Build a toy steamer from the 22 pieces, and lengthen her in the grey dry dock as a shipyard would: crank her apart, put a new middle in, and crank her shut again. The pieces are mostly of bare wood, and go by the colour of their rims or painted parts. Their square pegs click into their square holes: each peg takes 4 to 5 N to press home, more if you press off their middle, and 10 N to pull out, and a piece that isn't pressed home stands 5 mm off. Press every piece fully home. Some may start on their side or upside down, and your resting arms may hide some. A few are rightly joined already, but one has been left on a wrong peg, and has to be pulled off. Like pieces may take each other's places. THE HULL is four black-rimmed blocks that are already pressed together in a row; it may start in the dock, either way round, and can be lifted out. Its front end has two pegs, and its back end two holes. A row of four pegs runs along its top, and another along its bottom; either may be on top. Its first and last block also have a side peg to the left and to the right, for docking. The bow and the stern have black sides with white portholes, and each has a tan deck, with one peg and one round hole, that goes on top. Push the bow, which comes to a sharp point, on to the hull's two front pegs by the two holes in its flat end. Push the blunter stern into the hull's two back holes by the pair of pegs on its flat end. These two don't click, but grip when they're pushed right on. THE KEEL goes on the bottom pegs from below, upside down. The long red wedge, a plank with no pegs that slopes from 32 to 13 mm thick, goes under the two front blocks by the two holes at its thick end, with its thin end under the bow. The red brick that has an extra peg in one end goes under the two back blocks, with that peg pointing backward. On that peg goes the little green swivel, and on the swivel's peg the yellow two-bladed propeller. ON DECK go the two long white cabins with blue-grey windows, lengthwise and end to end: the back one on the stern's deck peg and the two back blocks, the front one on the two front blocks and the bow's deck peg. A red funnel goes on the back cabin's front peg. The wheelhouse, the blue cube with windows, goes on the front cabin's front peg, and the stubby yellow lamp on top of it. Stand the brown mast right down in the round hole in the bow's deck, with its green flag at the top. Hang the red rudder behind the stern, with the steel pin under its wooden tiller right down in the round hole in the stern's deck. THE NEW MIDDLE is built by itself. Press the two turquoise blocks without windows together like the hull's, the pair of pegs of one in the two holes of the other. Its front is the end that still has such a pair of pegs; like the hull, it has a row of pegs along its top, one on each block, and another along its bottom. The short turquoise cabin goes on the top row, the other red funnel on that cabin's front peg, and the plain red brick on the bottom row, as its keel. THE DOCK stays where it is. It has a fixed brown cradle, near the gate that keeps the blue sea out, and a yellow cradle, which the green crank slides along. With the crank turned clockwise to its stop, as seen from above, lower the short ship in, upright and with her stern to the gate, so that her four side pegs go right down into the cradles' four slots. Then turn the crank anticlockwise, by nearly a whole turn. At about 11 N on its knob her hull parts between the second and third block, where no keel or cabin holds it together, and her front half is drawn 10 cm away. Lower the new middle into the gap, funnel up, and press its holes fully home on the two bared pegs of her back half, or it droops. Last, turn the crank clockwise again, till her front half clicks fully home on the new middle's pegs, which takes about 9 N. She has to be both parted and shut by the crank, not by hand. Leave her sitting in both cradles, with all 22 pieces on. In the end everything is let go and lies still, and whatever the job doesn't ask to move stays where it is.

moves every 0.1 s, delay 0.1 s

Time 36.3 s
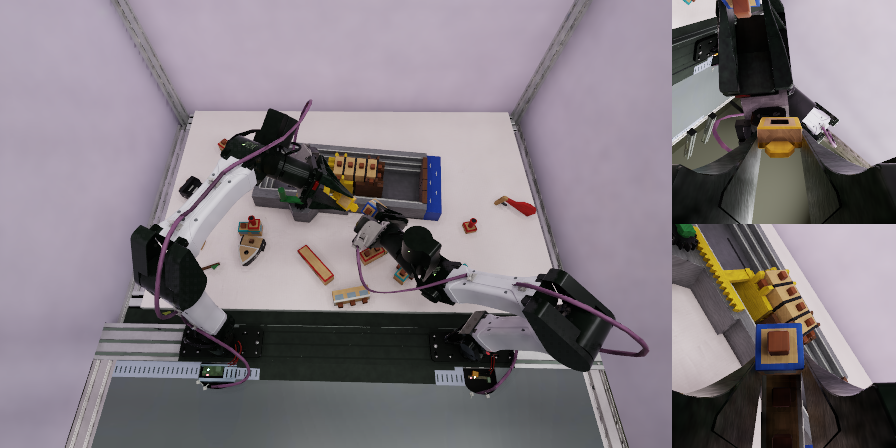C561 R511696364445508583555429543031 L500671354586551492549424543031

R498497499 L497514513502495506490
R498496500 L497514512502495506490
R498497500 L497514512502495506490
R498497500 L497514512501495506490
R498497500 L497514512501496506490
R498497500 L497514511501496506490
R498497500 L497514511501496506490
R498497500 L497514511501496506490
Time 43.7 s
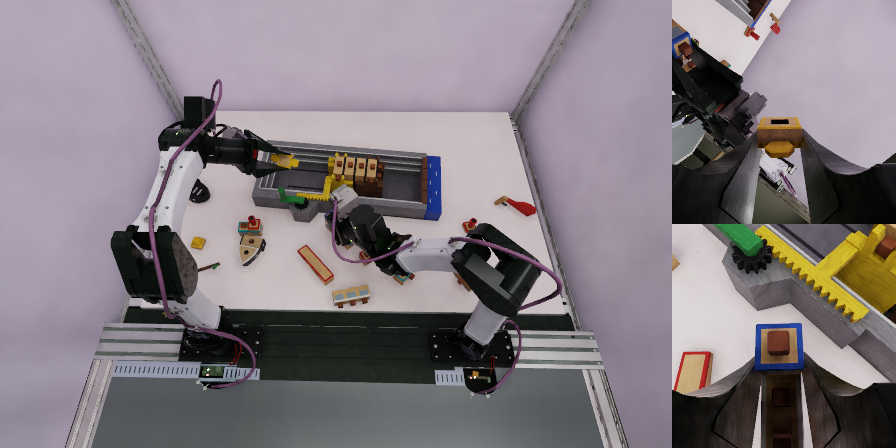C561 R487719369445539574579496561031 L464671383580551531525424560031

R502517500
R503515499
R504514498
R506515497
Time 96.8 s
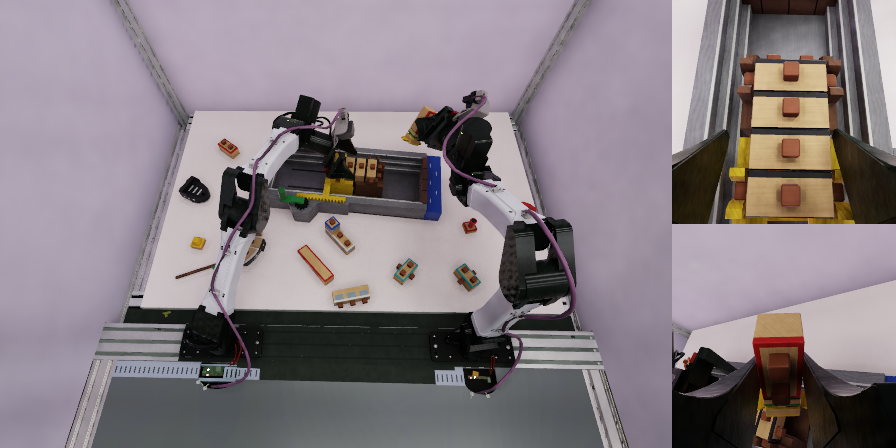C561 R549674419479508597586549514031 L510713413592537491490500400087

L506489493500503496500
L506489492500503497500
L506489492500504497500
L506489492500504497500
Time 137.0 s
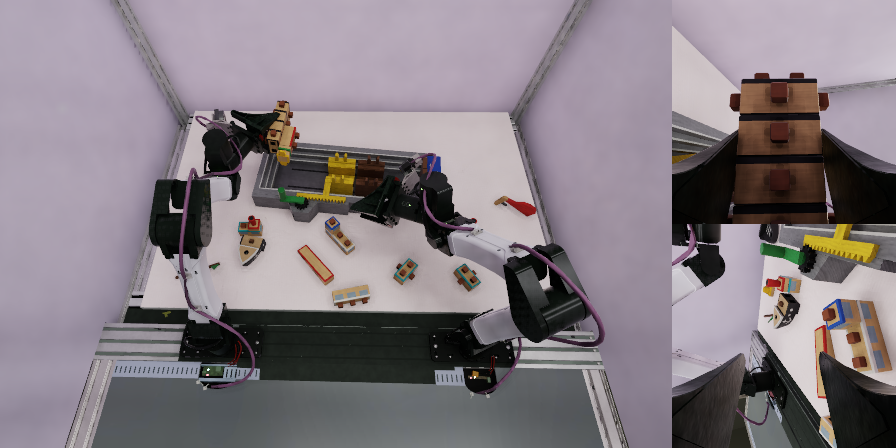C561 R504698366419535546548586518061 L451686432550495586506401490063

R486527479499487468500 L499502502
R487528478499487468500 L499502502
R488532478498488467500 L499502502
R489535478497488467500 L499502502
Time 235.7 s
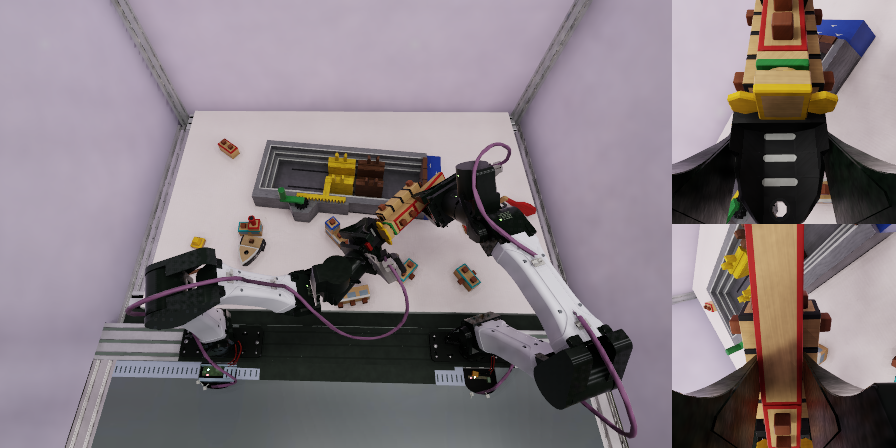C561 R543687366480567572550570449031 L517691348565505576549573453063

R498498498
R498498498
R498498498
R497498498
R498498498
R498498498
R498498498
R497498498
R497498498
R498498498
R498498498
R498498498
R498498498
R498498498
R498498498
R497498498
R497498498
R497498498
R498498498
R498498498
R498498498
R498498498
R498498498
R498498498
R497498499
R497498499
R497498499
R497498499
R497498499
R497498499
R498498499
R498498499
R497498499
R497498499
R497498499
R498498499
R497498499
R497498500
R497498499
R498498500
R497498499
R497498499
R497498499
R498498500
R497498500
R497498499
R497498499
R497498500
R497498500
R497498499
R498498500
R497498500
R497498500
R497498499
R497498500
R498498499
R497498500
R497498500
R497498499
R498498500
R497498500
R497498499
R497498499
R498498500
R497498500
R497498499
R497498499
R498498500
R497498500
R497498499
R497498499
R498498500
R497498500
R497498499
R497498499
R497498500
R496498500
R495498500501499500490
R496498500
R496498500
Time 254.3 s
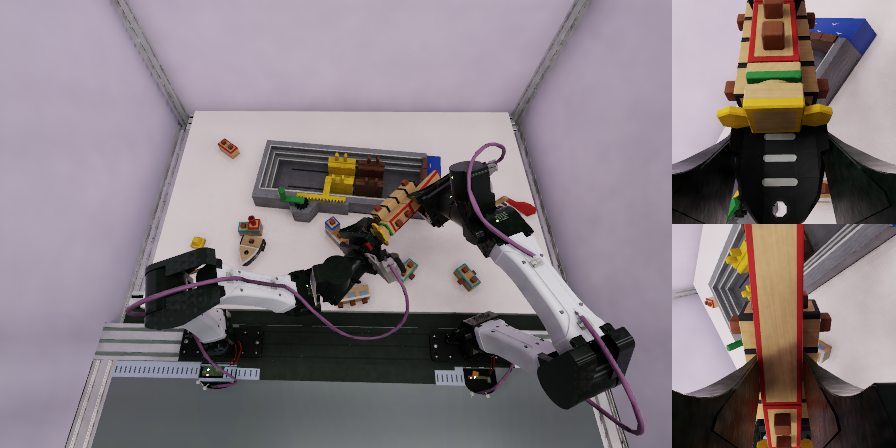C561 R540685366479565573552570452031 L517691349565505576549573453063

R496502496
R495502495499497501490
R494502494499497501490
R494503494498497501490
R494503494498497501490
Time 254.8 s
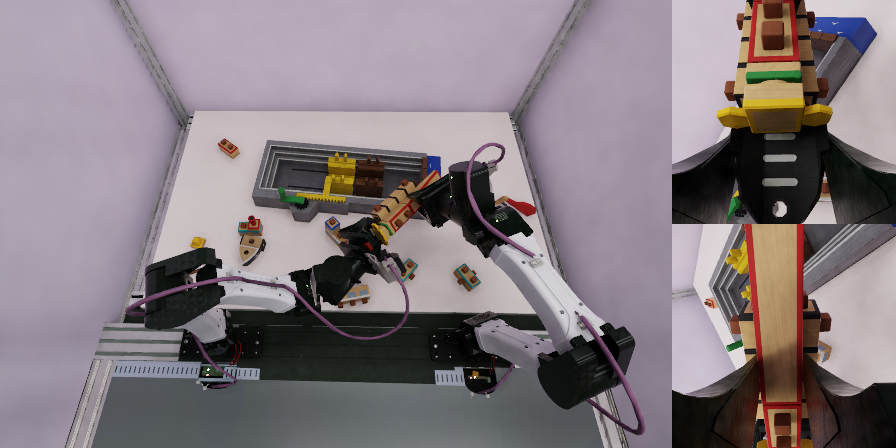C561 R540685366480565573553570452031 L517691349565505576549574453063

R494503494498497501490
R494503494498497501490
R494503494498497502490
R494502494498496502490
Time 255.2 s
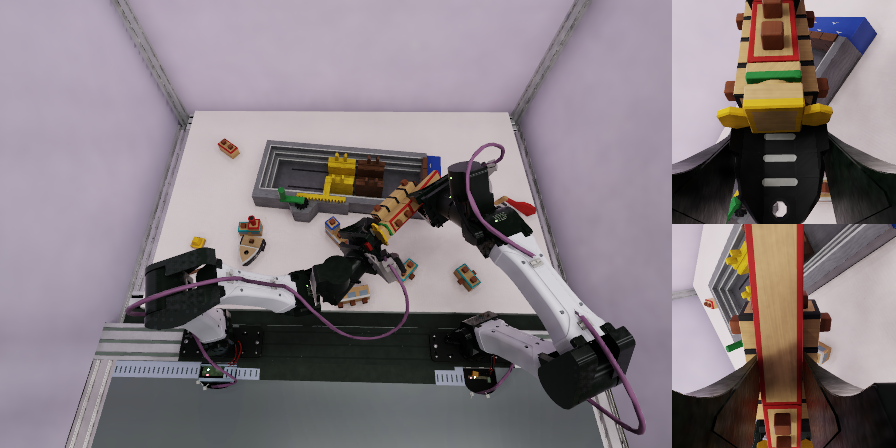C561 R540685366480565573553570452031 L517691349565505576549574453063

R494502494498496502490
R494503494498496502490
R494503494498496502490
R494503494498496502490
R494503494498496502490
R494503494498497502490
R494503494498497502490
R495503495498497502490
R495503495498497502490
R500501500499498501490
R505500505500500500490
R505500505
R505500504
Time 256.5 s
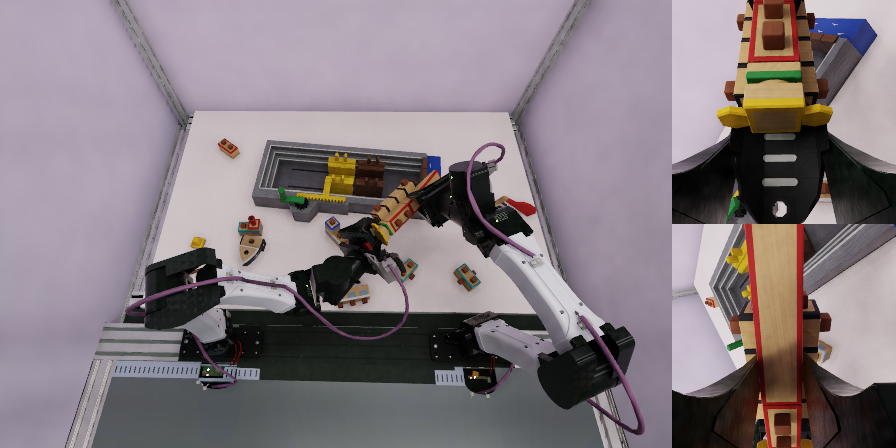C561 R540685366479565573552570452031 L517691349565505576550573453063

R505502502500502500490
R507504500500505500490
R507505500500505500490
R507504500500505500490
R506504500500504500490
R506505500500504500490
R506505500500504500490
R506505500500504500490
R506505500500504500490
R506505499500504500490
R505505500500504500490
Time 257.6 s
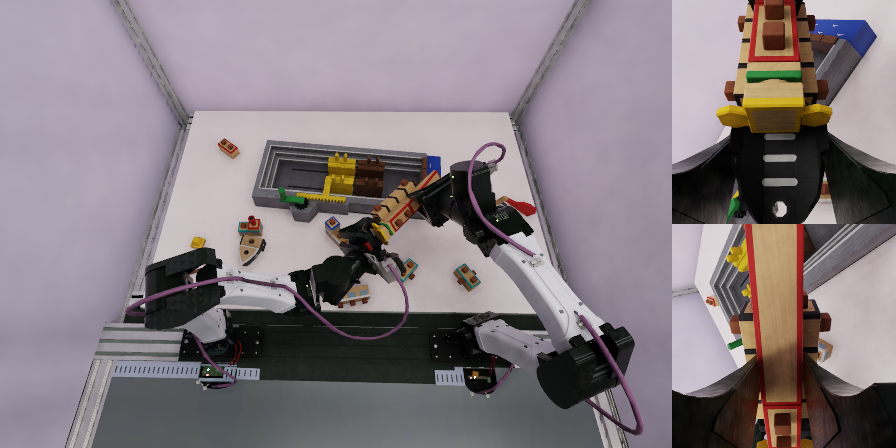C561 R540685366478565573551571452031 L517691348565504576550573453063

R505505500499503500490
R504505501
R504505501
R504505501
R504505501
R504505501
R504504501
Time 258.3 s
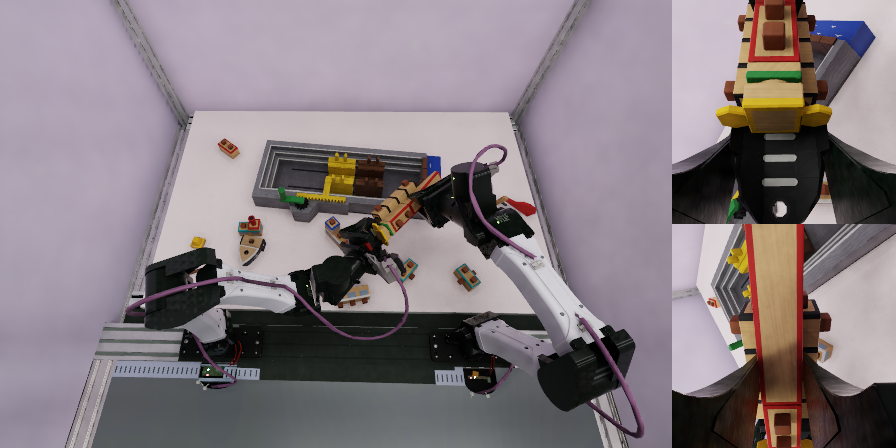C561 R540686366479565573551571451031 L517691348565505576549573453063

R503504501
R502503501
R502502501
R503502501
R503502501
R502502501
R502502501
R502502501
R502502501
R502502501
R502502501
R503502501
R503502501
R502502501
R502502501
R502502501
R502502501
R502502501
R502501501
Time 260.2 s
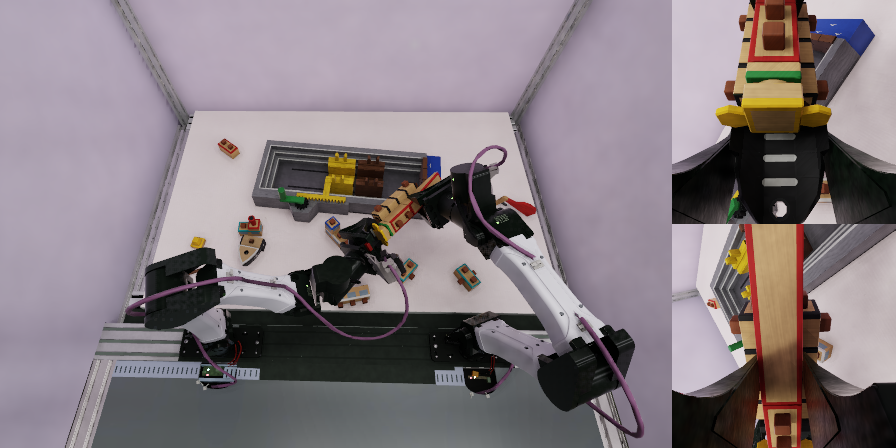C561 R541686366480566573550571450031 L517691348565505576549573453063

R502501501
R502501501
R502501501
R502501501
R502501501
R502501501
R502501501
R502501501
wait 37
R501501499
R502501499
R502501499
R502501499
R500501498
R500501498
R499501498
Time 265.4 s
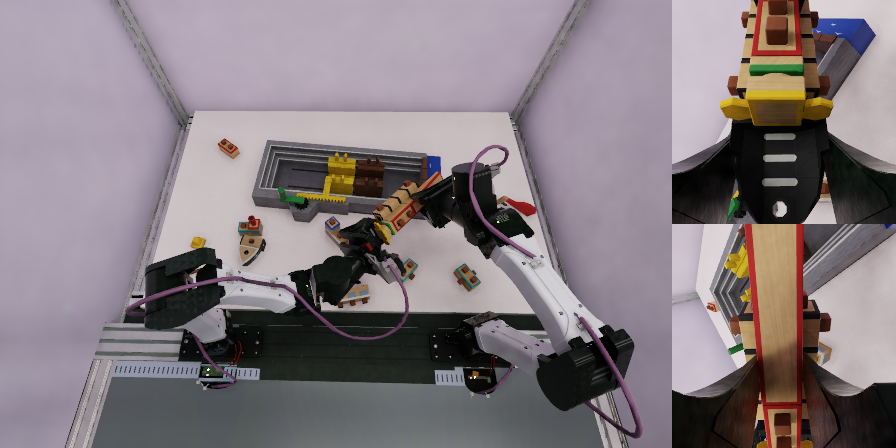C561 R542686366480566573550571450031 L517691348565505576549573453063

R499501498
R499501498
R499501498
R499501498
R499501498
R499501498
R499501498
R499501498
R499501498
R500501498
R500501498
R500501498
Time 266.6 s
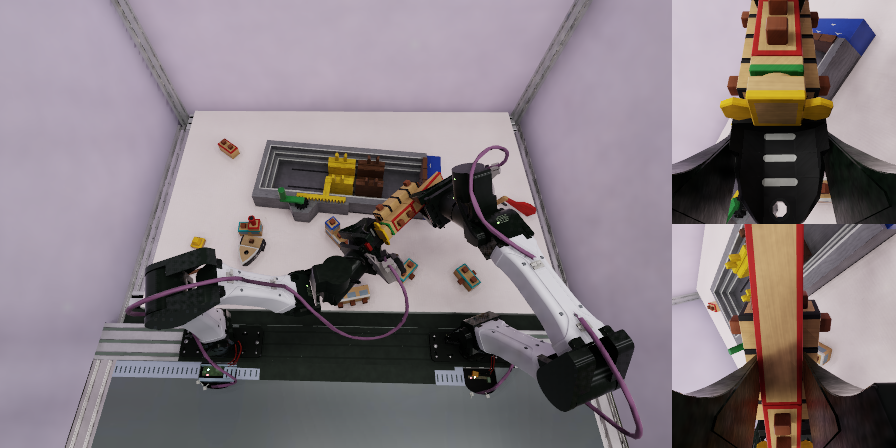C561 R542686366480565573549571450031 L517691348565505576549573453063

R499501498
R499501498
R499501498
R499501498
R499501498
R499501498
R499501498
hold
R499501499
hold
hold
hold
hold
hold
hold
hold
hold
hold
hold
hold
hold
hold
hold
hold
hold
hold
hold
R500502500
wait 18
R496499498500499499490
R492499496500497499490
R491499496500497499490
R491499496
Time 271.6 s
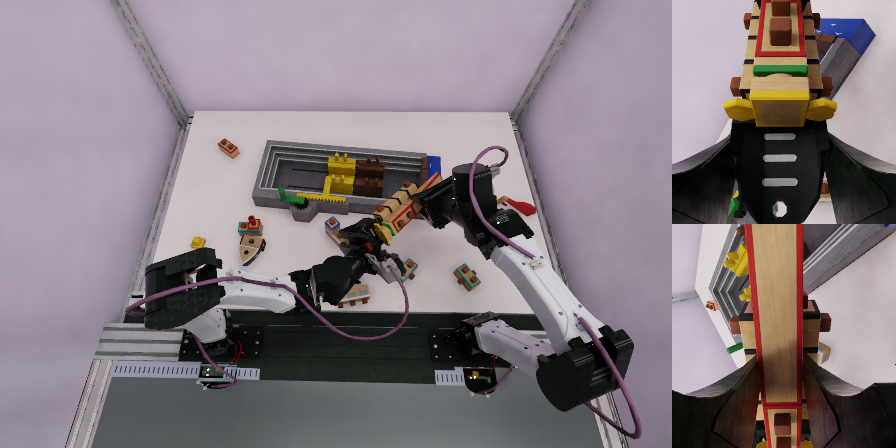C561 R541687366479566572551570450031 L517691348565505576549573453063

R492498496501498500490
R492498496
R492498496
R492498496
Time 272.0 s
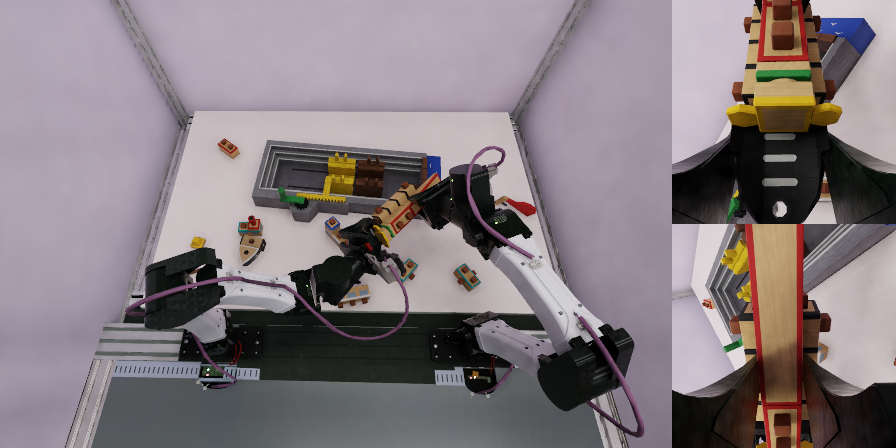C561 R541687366480566573552570451032 L517691348565505576549574453063

R491498496500497502490
R490498495500497502490
R491498495499497502490
R491498495499497502490
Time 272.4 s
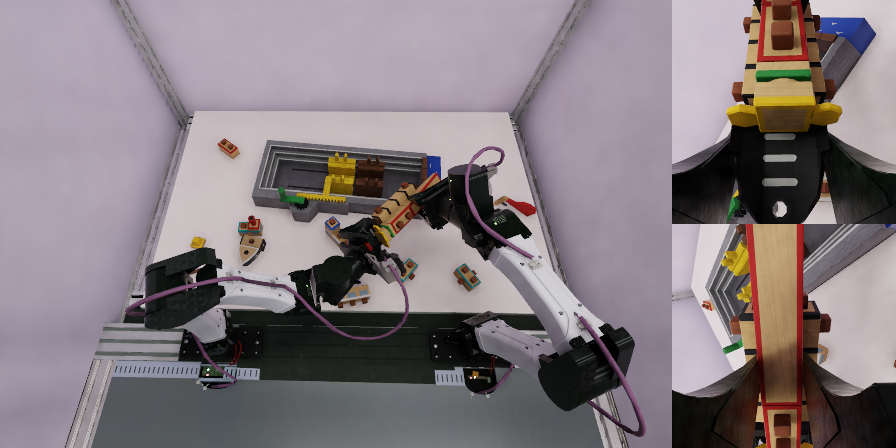C561 R541687366481565573552570451031 L517691349565505576549574453063

R491498495499497503490
R491498495499497503490
R491498495499497503490
R491498495499497503490
R491498495499497503490
R492498495499497503490
R492498495499497503490
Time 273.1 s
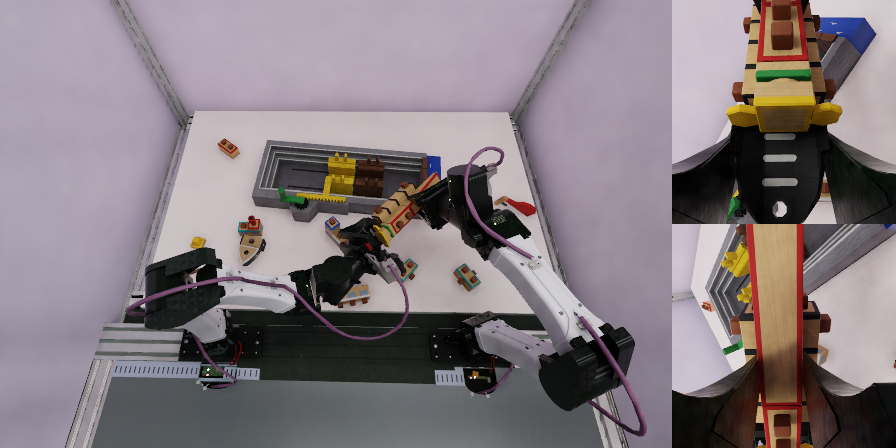C561 R541687366482565573552570451031 L517691349565505576549574453063

R492498495499496502490
R492498495499496503490
R492498495499496503490
R492498495499496503490
R492498495499496503490
R492498495499496503490
R501499502500498501490
R509499508500500500490
R509499508
R508499508
R508494505502504497490
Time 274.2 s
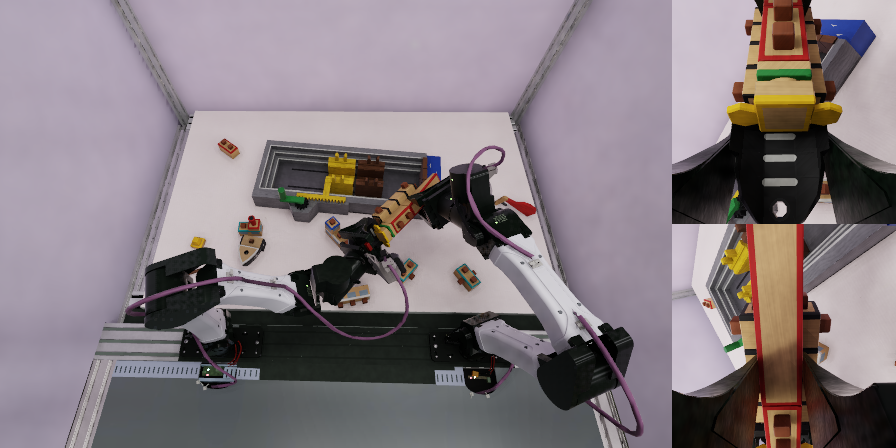C561 R541688366479566572552570451031 L517691348565505576549573453063

R508490503503507497490
R508490503503507497490
R508490503503506497490
R508491504502505498490
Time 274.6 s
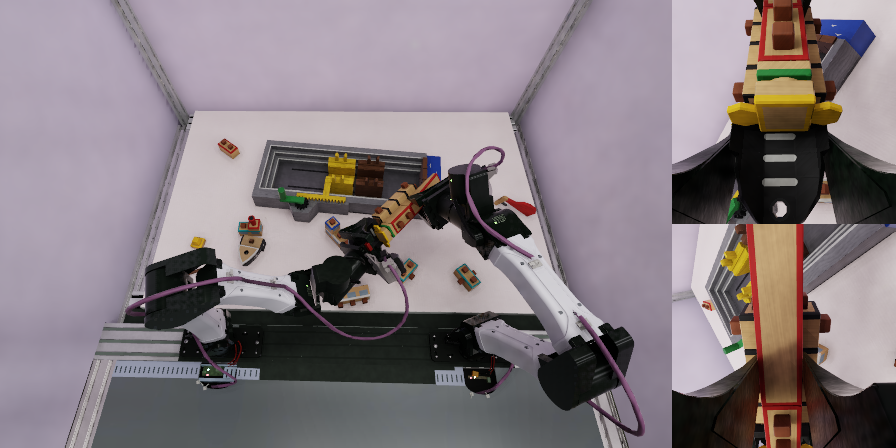C561 R541687366481566573552570450031 L517691348565505576549573453063

R508491504502505498490
R508491504502505498490
R508491504502504498490
R508491504502504498490
R508491504502504498490
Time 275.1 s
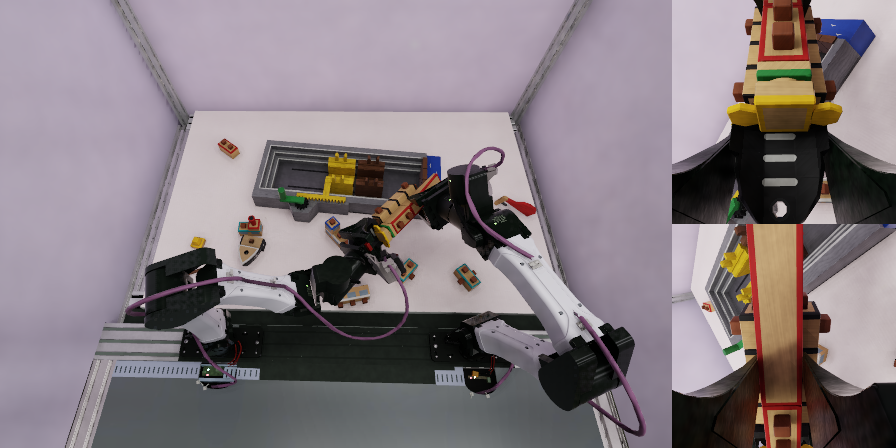C561 R541687366482566573552569450031 L517691348565505576549573453063

R508491504502504498490
R508491504502504498490
R508491504502504498490
R508491504502504498490
R507491504502504498490
R506492505502504499490
R505493505502503499490
R505494505503503500490 L499502501
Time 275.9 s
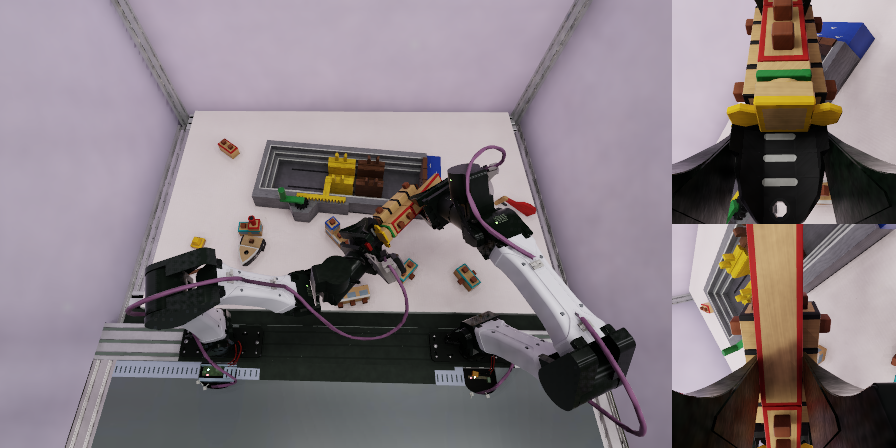C561 R541687365483567572552569449031 L517691348566504575550573453063

R504494505503503500490 L499502501
R504494506503503500490 L499502501
R504494506503503500490 L499502501
R504494506503503500490 L499502501
R504494505503503500490 L499502501
R504494506503503500490 L499502501
R504494505503503500490 L499502501
R504494505503503500490 L499502501
R504494505503503500490 L499502501
R504494505503503500490 L499502501
R504494505503503500490 L499502501
R504494505503503500490 L499502501
R504494505502502500490
R504495505502502500490 L499502500
R503495505 L499502500
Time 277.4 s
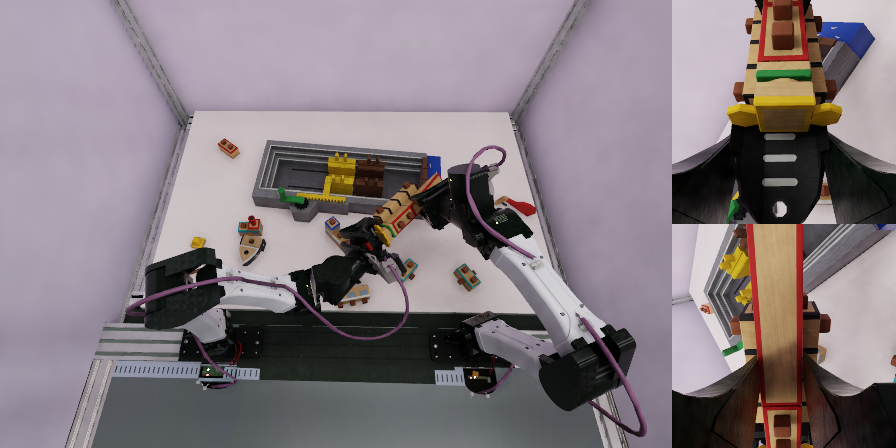C561 R541686365483566573552569449031 L517690348565504576550573453063

R503496505 L499503500
R503496505 L499503500
R503496505 L499503500
R503496505 L499503500
R503496505 L499503500
R503496505 L499503500
R502497504 L499503500
R502497504 L499503500
R502497504 L499503500
R502497504 L499503500
R502497504 L499503500
R502497504 L499504500
R501497504 L499503500
R501497503 L499503500
R501498503 L499503500
R502498503 L499503500
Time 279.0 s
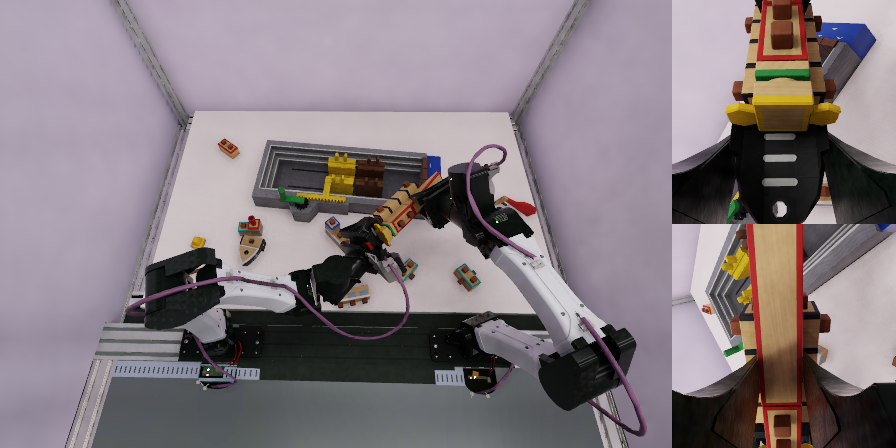C561 R542686366484566573552569449031 L517690348565504576550573453063

R501498503 L499503500
R502498503 L499503500
R501498503 L499503500
R501498503 L499503500
R501498503 L499503500
R501498503 L499503500
R501498502 L499503500
R501498502 L499503500
R501498502 L499503499
R501498502 L499503499
R501498502 L499503499
R501498502 L499503500
R501499502 L499503500
R501499502 L499503499
L499503499
L499502500
L499502500
L499503500
L499502499
L499502500
L499502500
L499502499
L499502500
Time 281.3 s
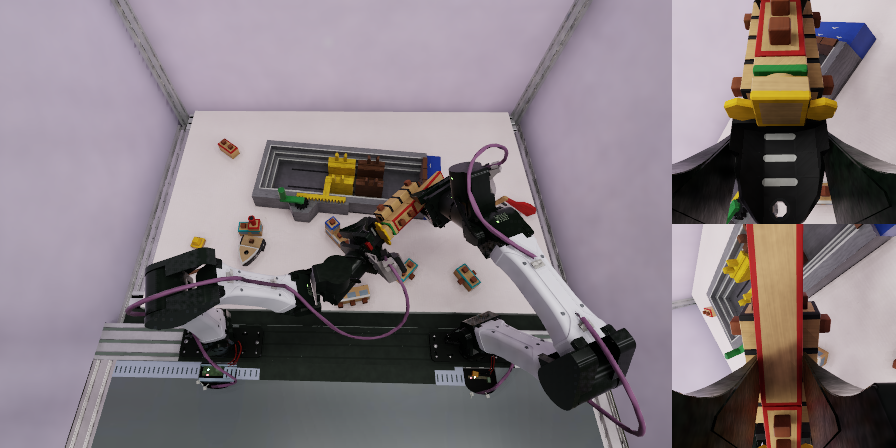C561 R542685366484566574552569450031 L517690348565504576550573453063

L499502499
L499502500
L499502499
L499502499
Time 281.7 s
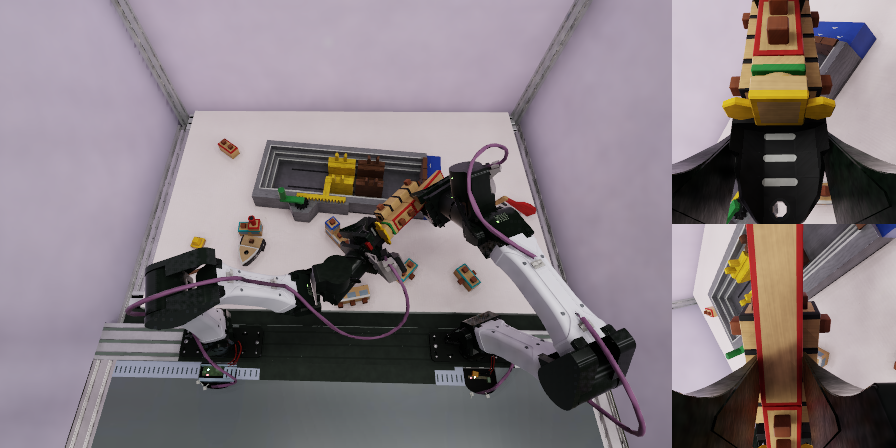C561 R542685367484565574552569450031 L517690349565504576550573453063

L499502499
R499502498 L499502499
R499502498 L499502499
R499502498 L499502499
R499502498 L499502499
R499502498 L499502499
R499502498 L499502500
R500502498 L499502500
R500502499 L499502499
R500502499 L499502499
R500502499 L499502500
R500502499 L499502500
R500502499 L499502500
R499502498 L499502500
R500502499 L499502499
R500502499 L499502499
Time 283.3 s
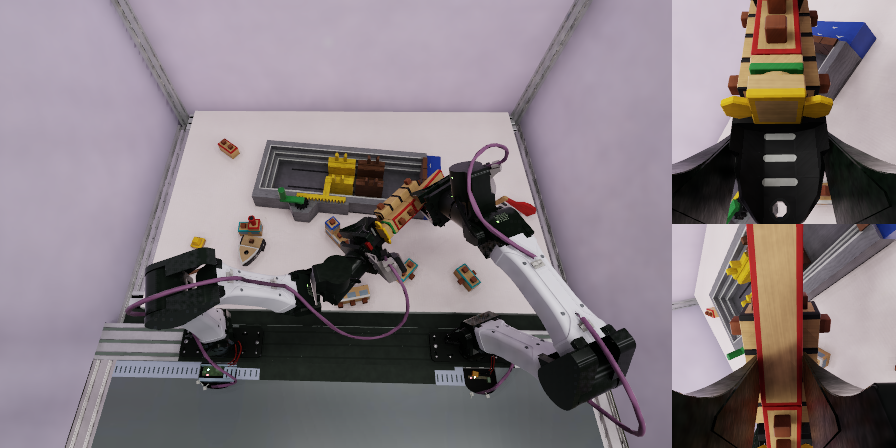C561 R542685367485565575552570450031 L517690348565504576550573453063

R500502498
R498502497
R498502497
R499502497
